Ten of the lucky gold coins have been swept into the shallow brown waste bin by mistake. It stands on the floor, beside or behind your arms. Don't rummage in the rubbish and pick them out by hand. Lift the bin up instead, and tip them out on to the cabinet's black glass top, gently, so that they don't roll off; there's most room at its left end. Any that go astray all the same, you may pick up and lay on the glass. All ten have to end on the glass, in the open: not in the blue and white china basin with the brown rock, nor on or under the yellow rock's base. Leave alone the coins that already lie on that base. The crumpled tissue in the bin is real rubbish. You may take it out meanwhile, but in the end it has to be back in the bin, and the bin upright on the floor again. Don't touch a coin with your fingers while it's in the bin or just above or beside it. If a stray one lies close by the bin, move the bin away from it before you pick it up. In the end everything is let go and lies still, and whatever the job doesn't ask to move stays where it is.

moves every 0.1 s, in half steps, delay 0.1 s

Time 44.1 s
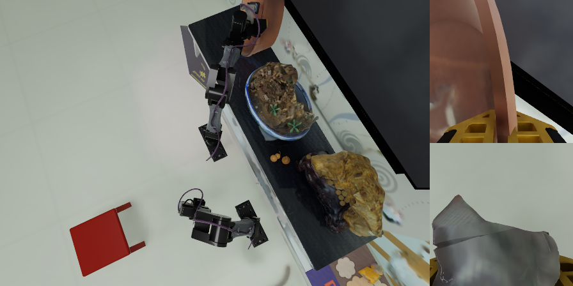C578 R469801213475597505519500598060 L555693431580509559553444437004

L499484481502506480497
L498488483502506480497
L500490484499506481497
L501494485499504481497
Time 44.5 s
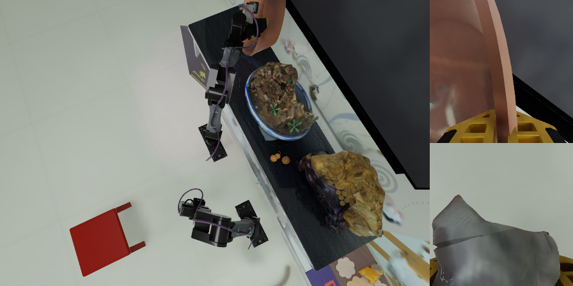C578 R469801213475597505519500598060 L556690430581502559549441435004

L505498487499504481497
L507504488498504483497
L509508491496504482497
L510514494494504481497
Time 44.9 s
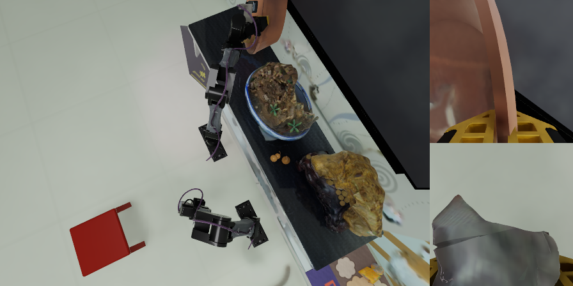C578 R469801213475597505519500598060 L556687430581494559544440433004

L509520496494504478497
L509530496490504476497
L504538497488504475497
L499546502484504475497
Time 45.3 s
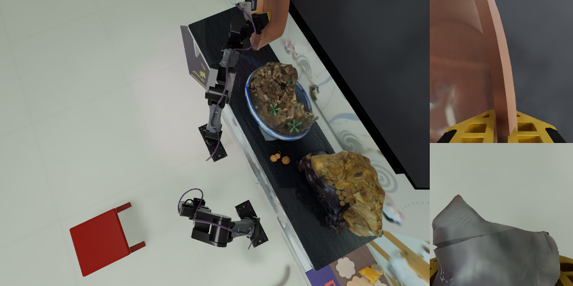C578 R469801213475597505519500598060 L555680429580483557538440429004

L495550504482504479497
L494550506482502483497
L500548509481500494497
L509546512480500503497
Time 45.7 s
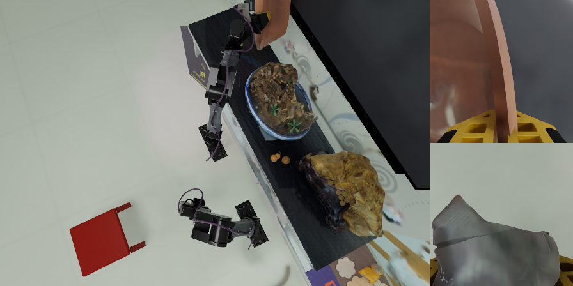C578 R469801213475597505519500598060 L555679428579476556532438428004

L521542516480500516497
L531536519478498527497
L539530517479498539497
L544530511479498548497
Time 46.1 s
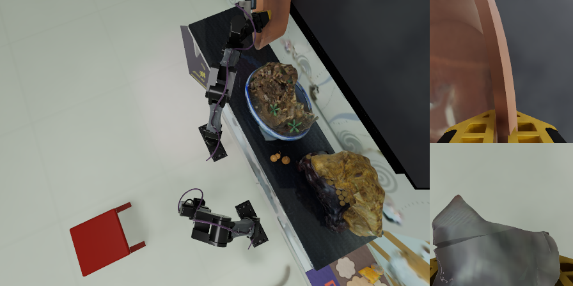C578 R469801213475597505519500598060 L556679431580485558538439431004

L545540502477498554497
L542550493476500560497
L530566482474500564497
L520578477473500565497
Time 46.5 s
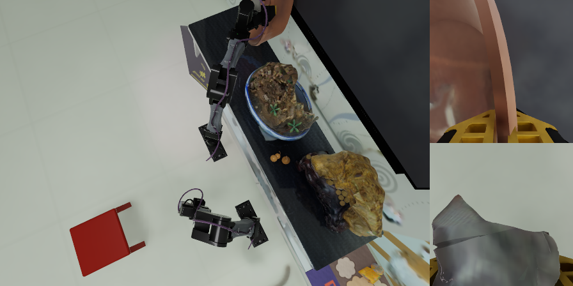C578 R469801213475597505519500598060 L561676433580503560552447433004

L510590474474502561497
L505594471474504556497
L500588475475504546497
L499582481478502536497
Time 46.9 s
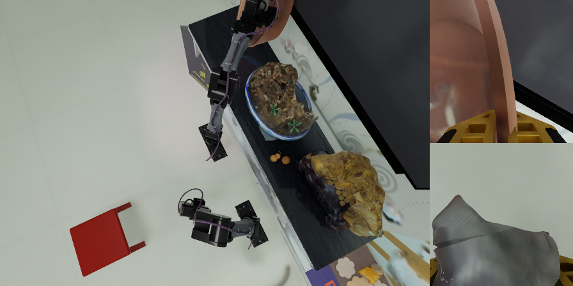C578 R469801213475597505519500598060 L563679429577525559564459435004

L500574487481502526497
L504568493483502518497
L506558494484502512497
L508548498486502508497
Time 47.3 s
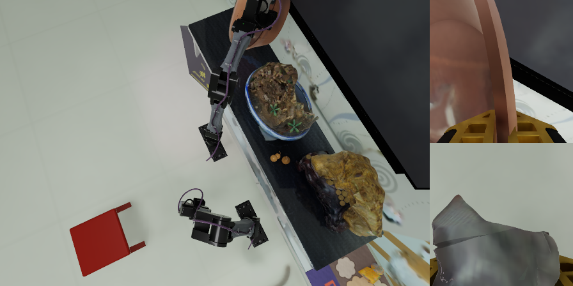C578 R469801213475597505519500598060 L562683428573535559568464436004

L510544499487502507497
L510542499488502505497
L509544500488502505497
L506540501489502503497
